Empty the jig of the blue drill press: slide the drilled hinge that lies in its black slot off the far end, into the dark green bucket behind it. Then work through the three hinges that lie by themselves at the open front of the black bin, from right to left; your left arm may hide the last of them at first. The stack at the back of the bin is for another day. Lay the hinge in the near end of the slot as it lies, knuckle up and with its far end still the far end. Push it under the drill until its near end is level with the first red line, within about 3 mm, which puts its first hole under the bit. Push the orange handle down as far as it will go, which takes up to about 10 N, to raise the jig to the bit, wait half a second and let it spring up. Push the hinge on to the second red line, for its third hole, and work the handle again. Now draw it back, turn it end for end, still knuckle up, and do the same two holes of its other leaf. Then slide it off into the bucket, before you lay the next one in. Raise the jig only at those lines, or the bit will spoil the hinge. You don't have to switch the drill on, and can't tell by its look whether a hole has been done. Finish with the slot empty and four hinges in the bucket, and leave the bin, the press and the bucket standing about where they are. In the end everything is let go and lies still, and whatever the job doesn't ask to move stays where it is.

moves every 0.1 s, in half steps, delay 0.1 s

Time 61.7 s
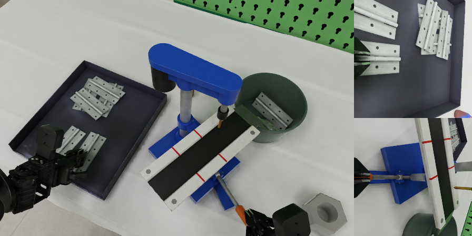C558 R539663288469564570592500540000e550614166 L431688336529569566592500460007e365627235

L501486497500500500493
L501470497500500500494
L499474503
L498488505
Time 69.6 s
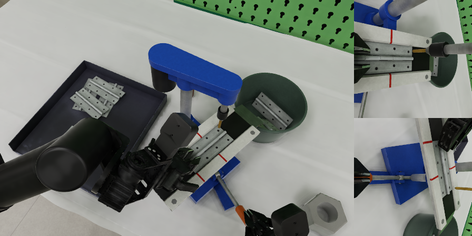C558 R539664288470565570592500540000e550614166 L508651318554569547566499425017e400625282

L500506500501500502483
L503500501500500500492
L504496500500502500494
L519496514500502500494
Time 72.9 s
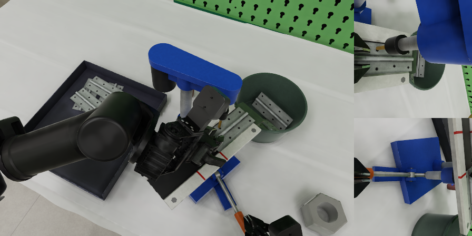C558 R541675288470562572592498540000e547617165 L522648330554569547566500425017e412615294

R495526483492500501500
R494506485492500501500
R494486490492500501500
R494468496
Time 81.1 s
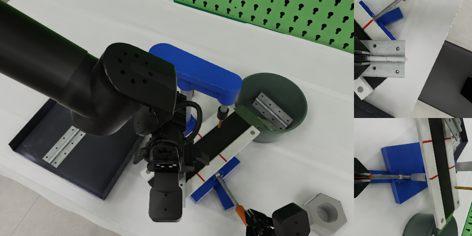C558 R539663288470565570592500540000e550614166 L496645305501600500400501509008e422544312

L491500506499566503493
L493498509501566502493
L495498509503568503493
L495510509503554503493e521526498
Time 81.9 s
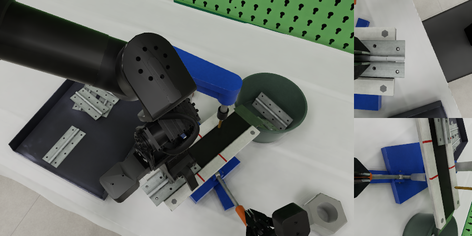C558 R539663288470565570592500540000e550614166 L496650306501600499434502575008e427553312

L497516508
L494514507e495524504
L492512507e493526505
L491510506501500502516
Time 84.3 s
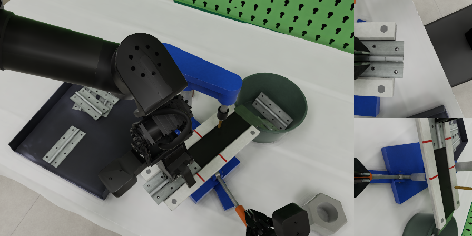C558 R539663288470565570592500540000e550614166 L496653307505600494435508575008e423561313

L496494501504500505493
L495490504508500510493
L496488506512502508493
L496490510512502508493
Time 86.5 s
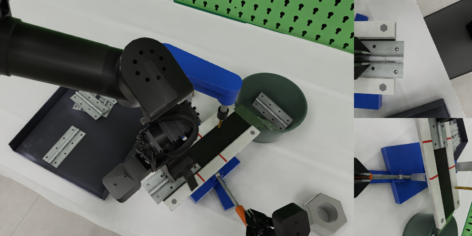C558 R539663288470565570592500540000e550614166 L496652308500600501434499575009e424563313

L501492497508500488513
L500480496517500478500
L489480489520500475500
L483488483520502475500
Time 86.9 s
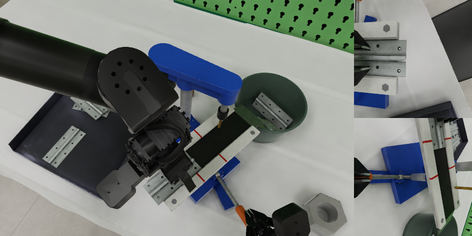C558 R539663288470565570592500540000e550614166 L496650308510599510434499575022e417562315

L476496477520502475500e423526507
L475500475520500475500e425536502
L473504470516500476500
L474504472517500478500
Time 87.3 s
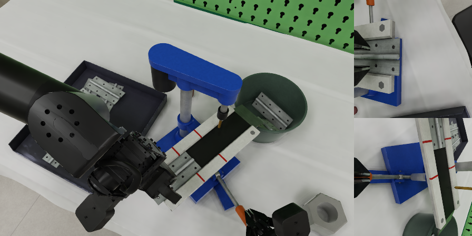C558 R539663288470565570592500540000e550614166 L493648306529592527434499575022e402566316

L472506473519500477500
L473508470519502477500
L474518474512502482500
L478524477507500486500
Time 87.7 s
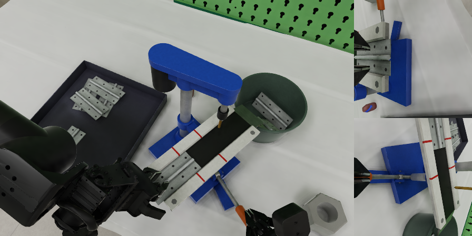C558 R539663288470565570592500540000e550614166 L490648302545579540435499576022e392573315

L486524486504498494500
L489524489
L497514497498500501491
L499510496498502501491
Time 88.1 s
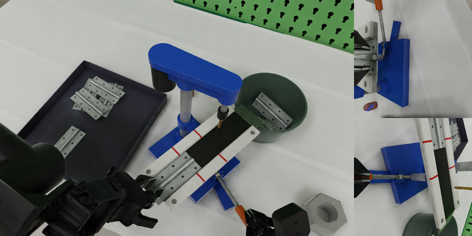C558 R539663288470565570592500540000e550614166 L487651300549576543434500575021e389577313

L499506496500502500480
L499506498500500500484
L499502498498500501493
L500500500499500503493
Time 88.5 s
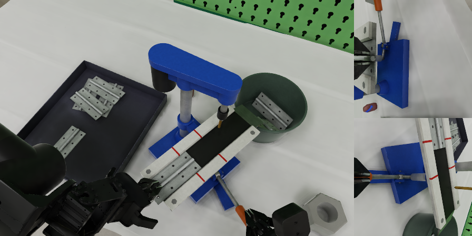C558 R539663288470565570592500540000e550614166 L487651300549576543434500575008e389577313

L516498513501500502493
L532498526
L546498540
L555498547
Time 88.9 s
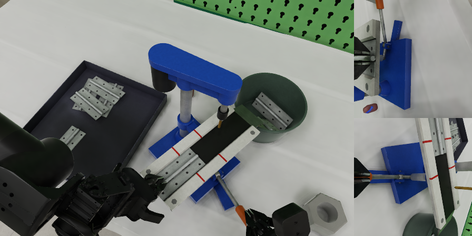C558 R539663288470565570592500540000e550614166 L491651303548577542434500575008e392576314

L549498541
L542498535e527502502
L537498533e522504502
L533498528
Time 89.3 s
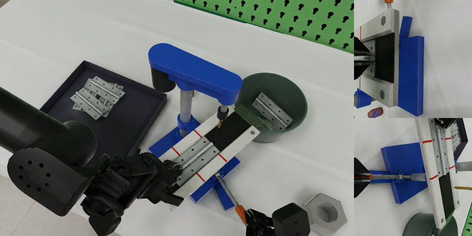C558 R539663288470565570592500540000e550614166 L500651311548577542434499576008e398575315

L526498522
L522498517
L517498515
L515498511
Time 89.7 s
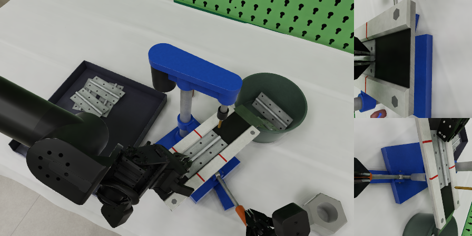C558 R539663288470565570592500540000e550614166 L505651315548576543434500575008e402575315

L515500511
L513502512
L513502510
L512502508
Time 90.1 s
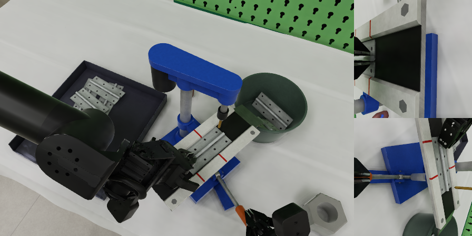C558 R539663288470565570592500540000e550614166 L507651317549576543434500575008e404575315

L506502504
hold
hold
hold
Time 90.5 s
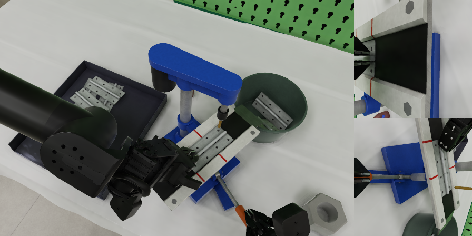C558 R539663288470565570592500540000e550614166 L508651318549576543434500575008e405575315

R499506498 L502502499500500500514
R499512498 L502502499500500500511
R501534493 L499486498498500501508
R502552488 L499470498
R501562482 L503470503
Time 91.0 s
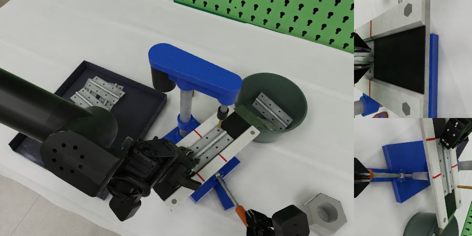C558 R540666289470563571592499540000e550615165 L508650318548577542434500575017e405574315

R501570476 L501486504
R499558481
R498548484
R496532489
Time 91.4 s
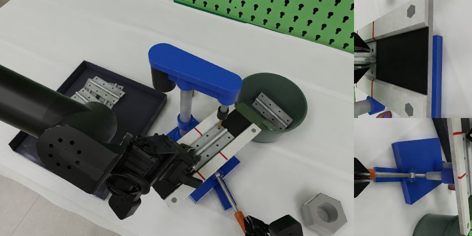C558 R541675287470563572592499540000e548616165 L508648318548577542434500575017e405573315

R497526486
R496526484494502500500
R496526484494502500500
R498526484494500500500
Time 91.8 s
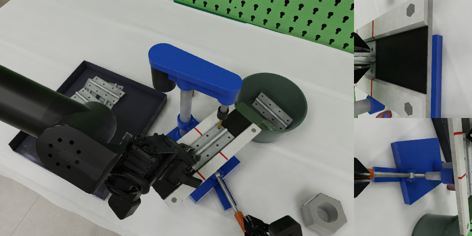C558 R540675288470562572592498540000e547617165 L508648318548577542434500575017e404573315

R498526484494500500500
R497506486492502501500
R496484489492502501500
R494466496
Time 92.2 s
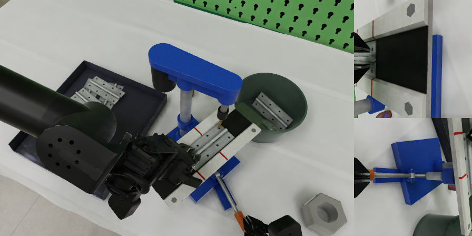C558 R540674287470563571592500540000e548616165 L508648318548577542434500575017e404573315

R495458504
R496458506 L500512500
R497454510 L500526500
R500474504 L499528498
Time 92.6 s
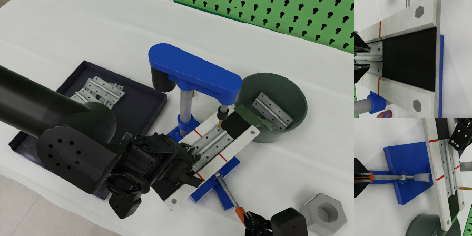C558 R539666288469564570592501540000e549615165 L508649319549576543434500575017e404573315

R501492502 L500520494
L500510496500502500483
L500506496500502500483
L502500499500500500492
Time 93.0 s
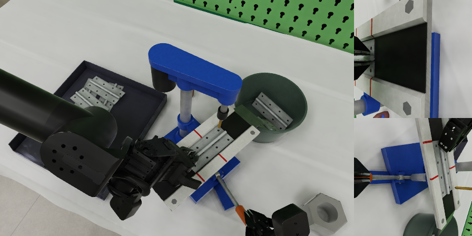C558 R539664288470564570592500540000e550615165 L508651318549576543434500575008e405575315

L503498501500500500493
L518496512500500500493
L532496526500500500493
L539496534
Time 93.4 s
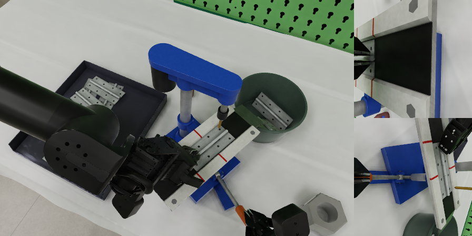C558 R539664288470564570592500539000e550614165 L510651320549576542434500575008e406575315

L539496532
L533496528
L529496523
L523496519
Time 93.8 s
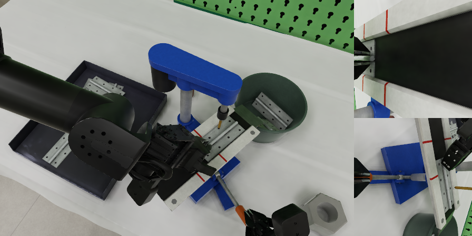C558 R539664288470564570592500539000e550614165 L516651326549576542434500575008e412574315

L518496512
L515498511
L514500509
L513500510
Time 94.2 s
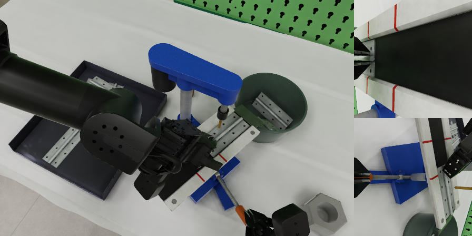C558 R539664288470564570592500539000e550614165 L519651328549576543434500575008e415574314

L513502510
L513502510
L509502505
hold
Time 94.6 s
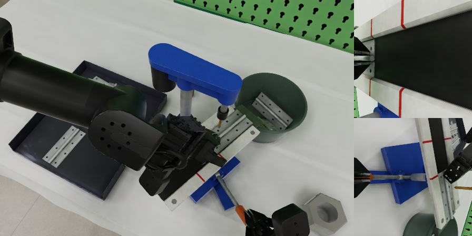C558 R539664288470564570592500539000e550614165 L522651330549576543434500575008e417574314

hold
hold
R500506500 L501502497500502500514
R500512500 L499502498500502500511
R502532495 L499484498501500502508
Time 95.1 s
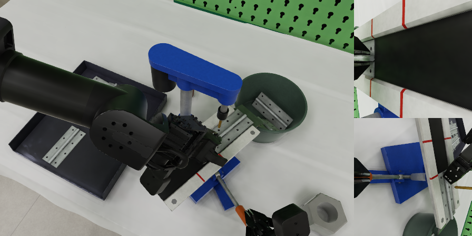C558 R539664288470564571592500539000e550615165 L522652330549576543434500575012e417573314

R502550488 L500468500
R501560482 L503472501
R501570476 L501488502
R499560481
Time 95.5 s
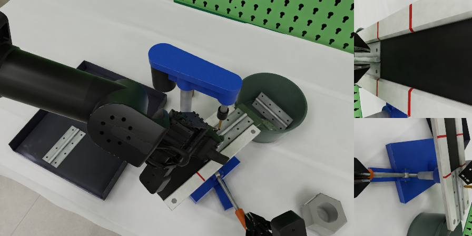C558 R540671288470563572592499539000e548616165 L522648330548576543434499575017e417571314

R499550486
R496532489
R497528486
R497526486494500500500
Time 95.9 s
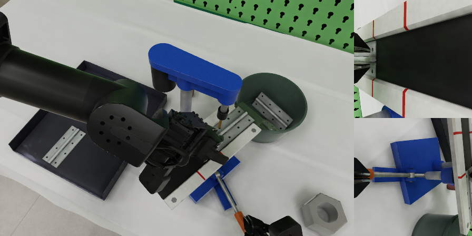C558 R540675287470562573592499540000e547617165 L522648330548576543434499575017e417571314

R497526486494500500500
R498526484494500500500
R498526484491500499500
R497508486491500499500 L477488486493492492500
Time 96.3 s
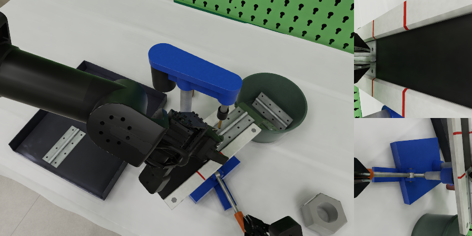C558 R540675288469561573592499540000e547617165 L522648330548576543434499575017e416572314

R496490489494500500500 L453478469488482486500
R496482495 L451484470488484487500
R496466500 L452486465489484489500
R496454501 L447478463488480486500
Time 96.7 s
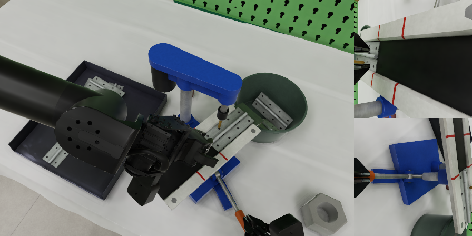C558 R540671287470563571592500540000e548616164 L514644325550575544427509568017e406574315

R499456503 L454482465487484488500
R499452507 L454488471487484488500
R496442512500498500500 L454484475488482486500
R495436519 L457490478489484489500
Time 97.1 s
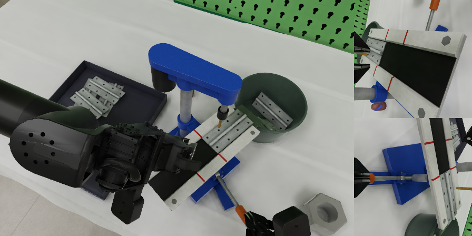C558 R538662288469564570592501540000e550614165 L505640319551574544420522556017e395577314

R487448533512494504500 L459492484488484487500
R477454550518490508500 L459492488488480486500
R477468544514492507500 L465498493489484489500
R475470546516492509500 L467500494489484489500e460524481
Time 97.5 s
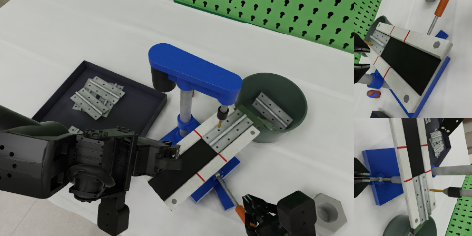C558 R535652295464557574590501544000e551615169 L496637317552572545416534543017e385580312

R470468555519488510500 L465498499488480486500e457524478
R473474552516490509500 L467504498488484487500
R470480553516492509500 L470504501488484487500
R460488557514490509500 L467500504488480486500
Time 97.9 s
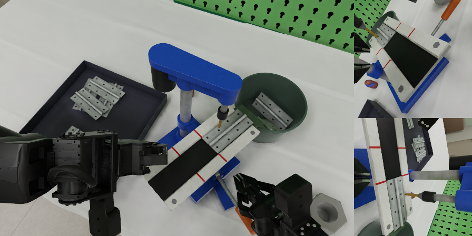C558 R530646305456545577587500550000e549619176 L490637317554571546416545530017e377584308

R462492550511490506500 L471502503488484487500
R462496550510492504500 L471504503489484489500
R455504555509494505500 L468502506488482487500
R452508552507494506500 L472504505488484487500
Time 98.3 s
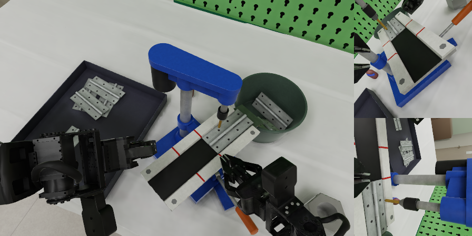C558 R523645315450536578584500554000e546623185 L484636318554569548417554515017e371585305

R460512544509494505500 L466506507486480486500
R466520539506494504500 L460504507484474483500
R478530522 L454506508484472483500
R490530508 L453510506482474481500
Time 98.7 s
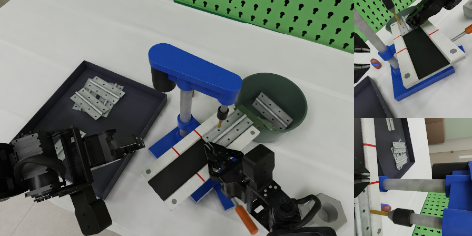C558 R516648323446531578582500557000e541626194 L477637320554567550424565496017e364586301

R519522520 L454512508482474481500
R539508538 L452512510484474483500
R555500551 L455514507484474483506
R557500550 L454516508484474483506
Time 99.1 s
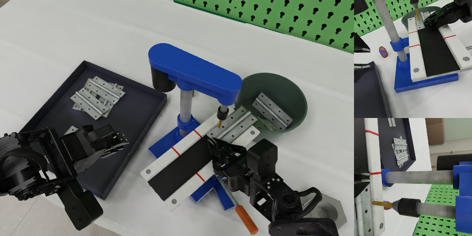C558 R520651329445531578582501558000e541625200 L468638323554566552437573474017e357586296

R557502550 L454518508484474481505
R557500550 L452520510484474481500
R535492512 L452522510484474483500
R513484473 L453522512484472483500
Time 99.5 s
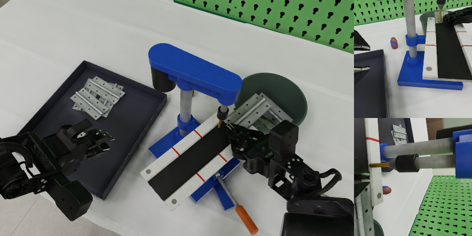C558 R531651337445531578582500558000e543622209 L459642325553565554454576454022e351585291

R513482445 L457522511485476484500
R522482435 L461520511488480486500
R524486441 L468516511491482488500
R519494439497502497500 L466518512491482488500
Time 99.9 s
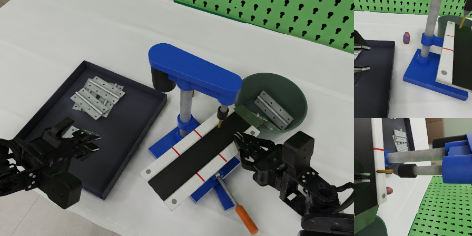C558 R534647328445531578582500557000e546622200 L451646326552564556472575440023e347582287

R516500431491504495500 L464522512488480486500
R514502443492504497500 L465518514492482490500
R509512442489506494500 L467516513492482490500
R506524433483510490500 L465522510488480486500
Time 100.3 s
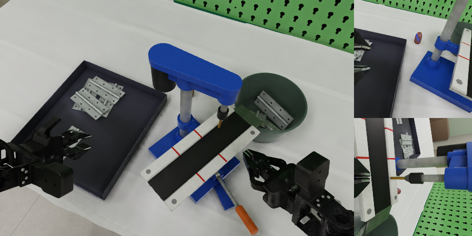C558 R537646316449536578584501555000e549620188 L444650328550564558488572431023e344578284

R502522441486508491500 L467518513492484490500
R499524442484508491500 L466518512492484490500
R500528435481510490500 L466520512488480487500
R499524442484508491500 L464520512490482491500
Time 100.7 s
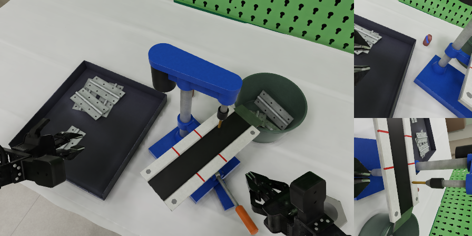C558 R538651304458549576588501548000e551617177 L438654330549564559504566425023e341574283

R500528442484510491500 L467520513491482488500
R501530437480512488500 L461524511488480486500
R499526444484508491500 L462522509490484491500
R497534467490504496500 L460524512489480489500
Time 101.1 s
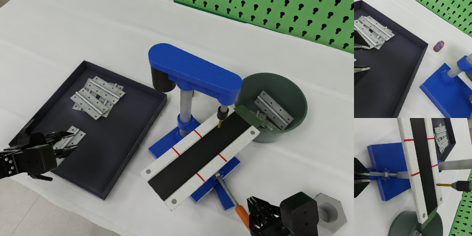C558 R539656292468561572591500541000e552614168 L432657332547564560520559422023e340570281

R500554478492502497500 L457528511485474484500
R497540488 L447534513485472484500
R496516495 L447532513484474483500
Re491506499 L449536512483474483500
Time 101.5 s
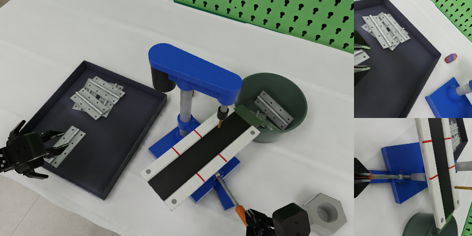C558 R539663288470565570592500540000e551614166 L424662334545565562541547422023e339568280

Re491506499 L453536512484474483500
L463538510484474483500
L469542508483472483500
L481542506484474483500
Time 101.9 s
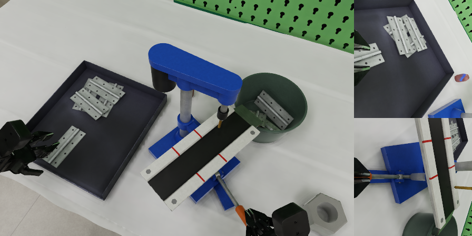C558 R539663288470565570592500540000e550615166 L416669337541566563561531427023e338569279

L485542506484474483500
L491542506484476483500
L497536503488482486500
L498532501489484489500
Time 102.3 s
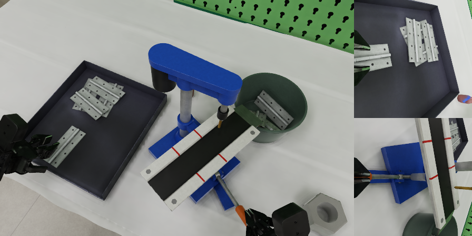C558 R539663288470565570592500540000e550615166 L413676339539568563576515437023e339574280

L500520500493492494500
L502516499495494493500
L500516500495490493500
L499520498493490494500
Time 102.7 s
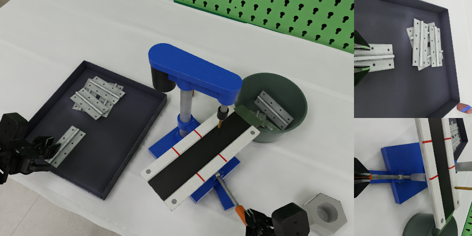C558 R539663288470565570592500540000e550615166 L412680340538568562581507442023e340577280

L500518500493492494500
L500518500493492494500
L500516500495492493500
L502510499497496497500
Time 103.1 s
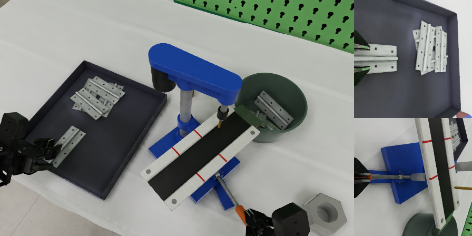C558 R539663288470565570592500540000e550615166 L412683341537569562585501448023e341579280

L501506497
hold
hold
hold
